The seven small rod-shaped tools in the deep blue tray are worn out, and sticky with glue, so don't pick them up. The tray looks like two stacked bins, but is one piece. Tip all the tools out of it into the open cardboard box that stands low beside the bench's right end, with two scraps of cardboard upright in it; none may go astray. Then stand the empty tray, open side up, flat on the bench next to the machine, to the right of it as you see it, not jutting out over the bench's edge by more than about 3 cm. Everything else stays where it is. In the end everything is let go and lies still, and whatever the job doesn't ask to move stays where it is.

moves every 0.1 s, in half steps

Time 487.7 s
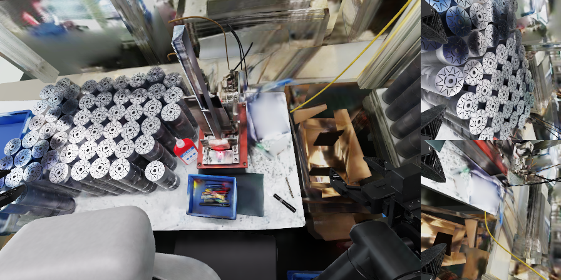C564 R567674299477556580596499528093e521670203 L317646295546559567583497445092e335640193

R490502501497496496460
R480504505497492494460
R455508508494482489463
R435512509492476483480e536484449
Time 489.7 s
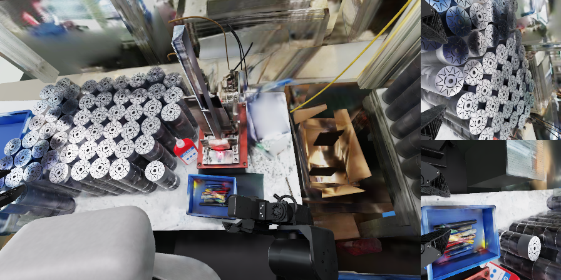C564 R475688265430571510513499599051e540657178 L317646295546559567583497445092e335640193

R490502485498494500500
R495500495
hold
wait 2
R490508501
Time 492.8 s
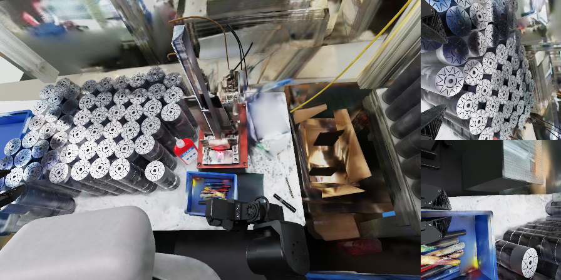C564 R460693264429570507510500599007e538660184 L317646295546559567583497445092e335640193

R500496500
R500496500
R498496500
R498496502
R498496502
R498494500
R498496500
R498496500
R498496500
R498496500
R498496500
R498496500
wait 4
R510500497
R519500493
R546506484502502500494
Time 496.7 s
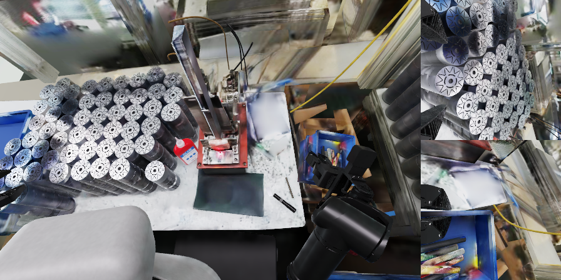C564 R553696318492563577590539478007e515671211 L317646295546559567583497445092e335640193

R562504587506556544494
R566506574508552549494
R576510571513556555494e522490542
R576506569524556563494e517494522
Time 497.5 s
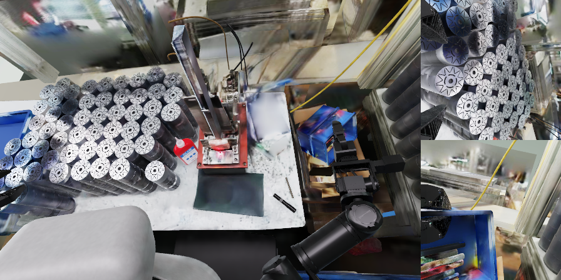C564 R577696342511531594519593467007e515670222 L317646295546559567583497445092e335640193

R514518518535522534494
R511514511530520528494
R509508507529518524494
R506508499527514519494
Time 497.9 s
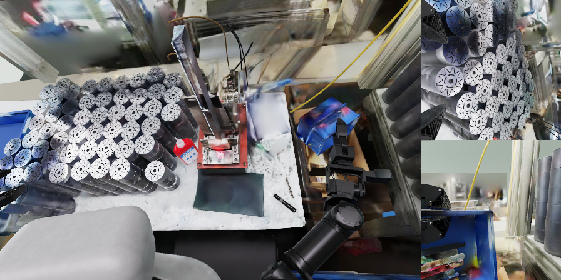C564 R581697345522512597497599489007e514671219 L317646295546559567583497445092e335640193

R505510493524512517494
R508506487524510515494
R510504481522510515494
R513502474522510513494e508502481
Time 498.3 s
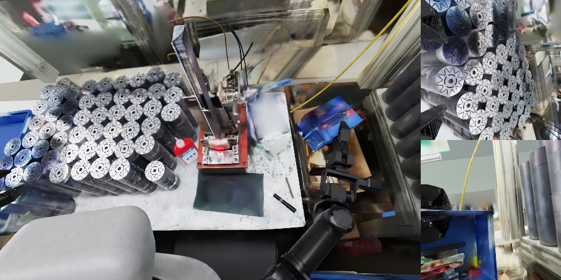C564 R584697341530497595486599507007e513671218 L317646295546559567583497445092e335640193

R511500472522510511494
R508500471522508511494
R510498468524510511494
R514498466524510511494e516500482
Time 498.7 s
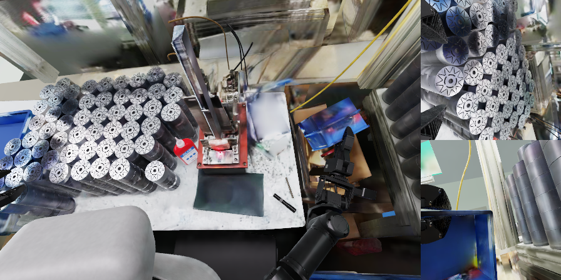C564 R587696335538483591480594526007e514671216 L317646295546559567583497445092e335640193

R510496468524508513494e522500481
R502498469521506509494
R502496469523508509494
R503496475519508508494
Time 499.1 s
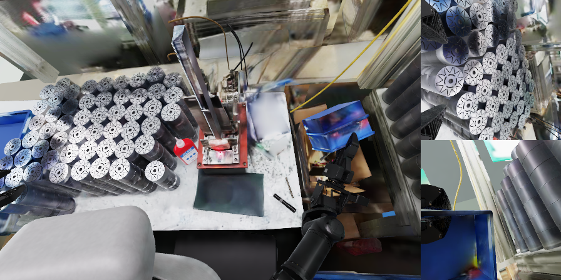C564 R589694329545471585476587542007e516671215 L317646295546559567583497445092e335640193

R504496483513506506494e515498488
R501498492506502503494e518498486
R492504499
R494504499
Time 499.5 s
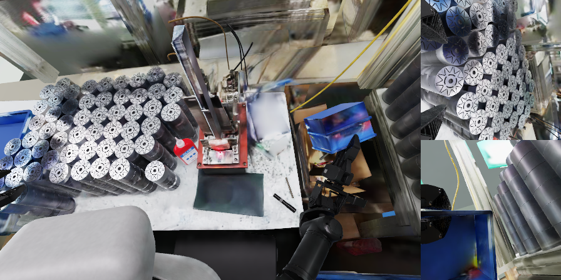C564 R589693327548469582475585546007e517671213 L317646295546559567583497445092e335640193

hold
hold
hold
hold
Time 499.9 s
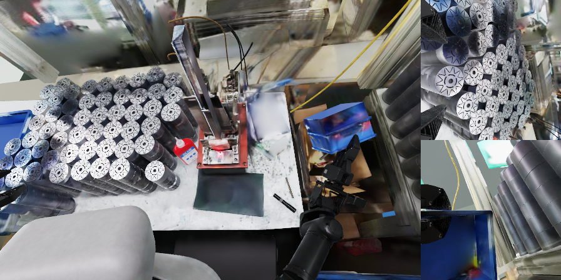C564 R589693327547469582475585546007e518671213 L317646295546559567583497445092e335640193

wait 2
R497498504498494498494
R495496507496490497494
R491488511489484489494
R484480516484480482494
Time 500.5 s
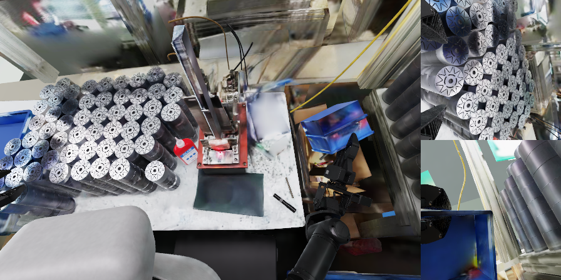C564 R587692329538472588476589539007e522670210 L317646295546559567583497445092e335640193

R475470521476472471494e558484450
R465466527469466466494e573478444
R452462531465462460494
R442460534464462456494
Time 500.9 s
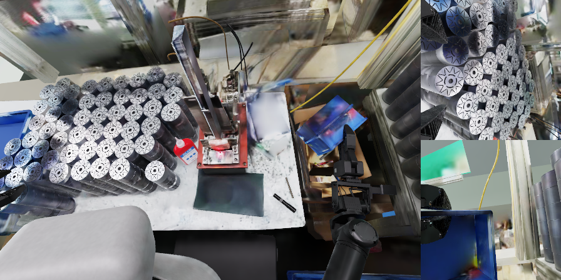C564 R579686335509489599493599512007e534666201 L317646295546559567583497445092e335640193

R438458532466464452494
R435458531466466452494
R427464528465468450494
R423466526467468448494
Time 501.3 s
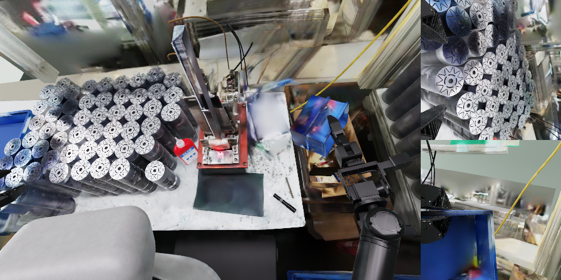C564 R565680341486518597529595487007e547659199 L317646295546559567583497445092e335640193

R414474521469470448494
R412476520473472447494
R403484511475472445494e526480533
R400490507476474443494e520484542
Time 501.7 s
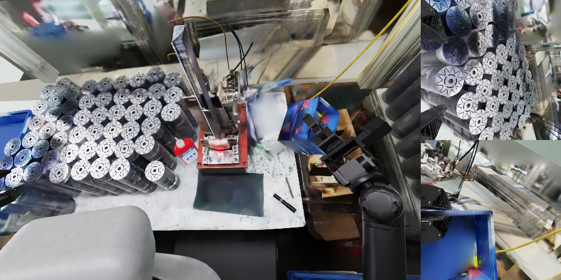C564 R547679343480547586567571477007e555653204 L317646295546559567583497445092e335640193

R397496501481476444494
R395502496483474444494
R391518484485474444494
R392522480489476443494
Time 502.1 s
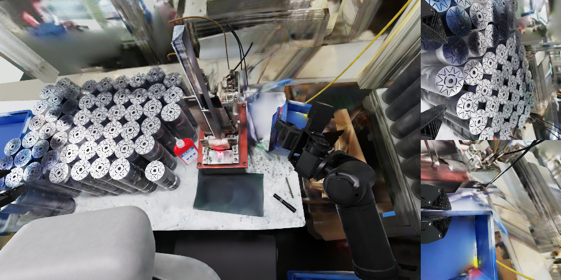C564 R526683340490565575593533484007e557651213 L317646295546559567583497445092e335640193

R398534473489476447494
R404540474492478451494
R433548481495484464494e465524527
R450550486497488478494
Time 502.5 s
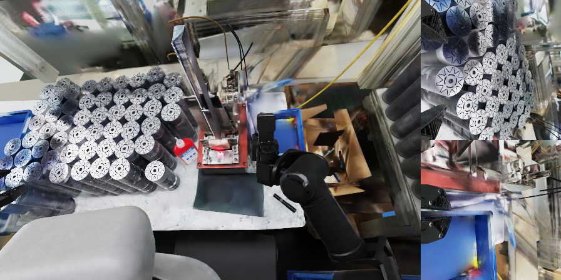C564 R510693335501571570600502496007e552654221 L317646295546559567583497445092e335640193

R481546494499496490494
R494542501
R504536501
R504532499
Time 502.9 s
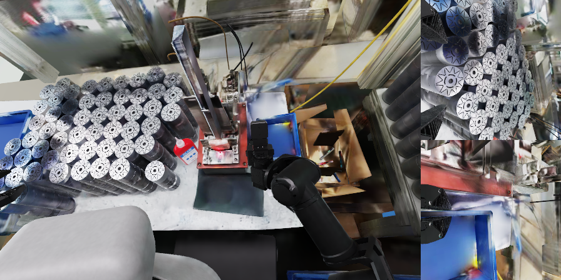C564 R508701334502571570600500498007e550656220 L317646295546559567583497445092e335640193

R502522502
R504516501
R502508502
R502506500
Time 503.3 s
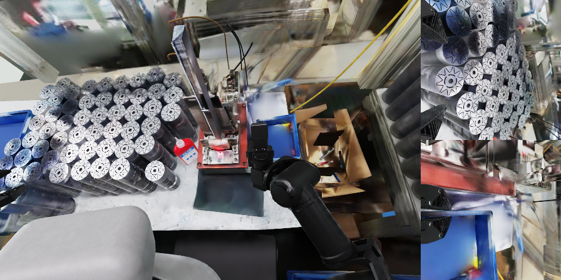C564 R509703334502571570600500498007e550656219 L317646295546559567583497445092e335640193

R502506500
R502504500
R502504500
R502504500
R502504500
R502504500
R502504500
R502504500
hold
R502502498500502500530
R502502498500502500530
R500500500500500500524
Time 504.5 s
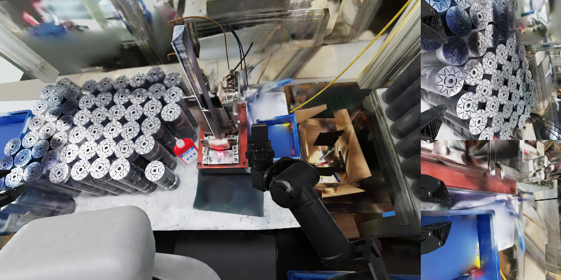C564 R509705334502571570600500497030e550656219 L317646295546559567583497445092e335640193

R500496502502500500510
R500496502
R498496502
R498494502
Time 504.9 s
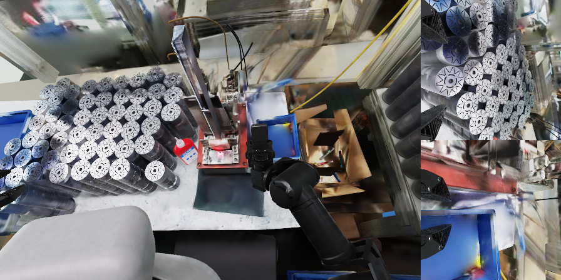C564 R509705334503571570600500497036e550656218 L317646295546559567583497445092e335640193

R498494502
R498482500
R500470498
R501440494506500501500
R503414490512500500500
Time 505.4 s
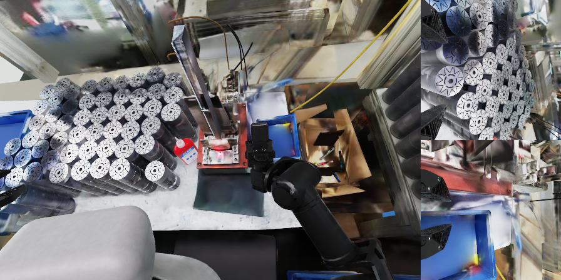C564 R509698332502570571600500497036e551655217 L317646295546559567583497445092e335640193

R500406486520500499500
R500410484524500499500
R500436486520500499500
R501458492514500500500e500502470
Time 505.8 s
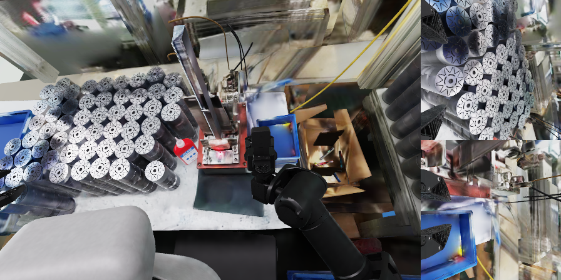C564 R509683330503560580600500497036e554653211 L317646295546559567583497445092e335640193

R499480494508500499500e494506483
R500488498
R498494500
R498492502
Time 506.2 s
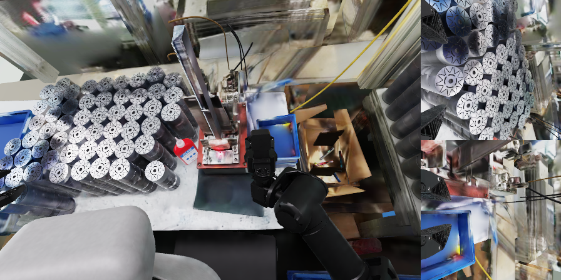C564 R509682329503558581600500496036e554654209 L317646295546559567583497445092e335640193

R498492502
R498494502
R500494502
R500494502
R500494502
R500494502
R500494502
R500494502
R500494500
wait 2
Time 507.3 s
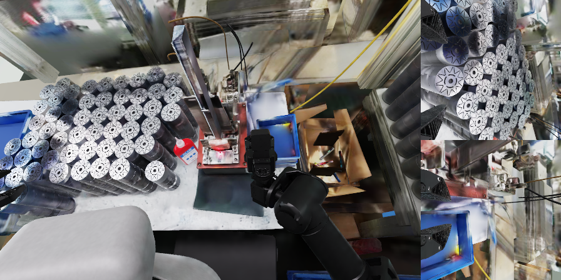C564 R509681329503557582600500496036e554654209 L317646295546559567583497445092e335640193

hold
hold
hold
hold
